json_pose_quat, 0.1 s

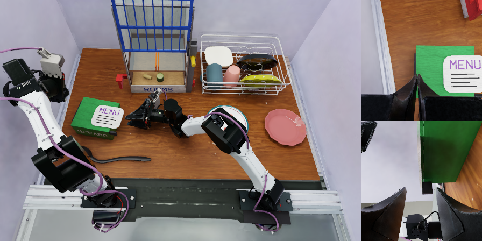R 302 248 83, 14 99 -3, -1 -3 -100, 45. L 337 465 216, 76 -13 -64, -17 -99 0, 0. Camera -168 68 934, 49 -3 -87, 1 -100 5
{"right": {"position": [0.302, 0.248, 0.083], "rotation": [0.694, -0.717, 0.052, -0.047], "gripper": 0.045}, "left": {"position": [0.337, 0.465, 0.216], "rotation": [0.036, 0.903, -0.076, 0.422], "gripper": 0.000}}

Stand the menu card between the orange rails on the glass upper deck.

{"right": {"position": [0.308, 0.277, 0.082], "rotation": [0.690, -0.720, 0.054, -0.047]}}
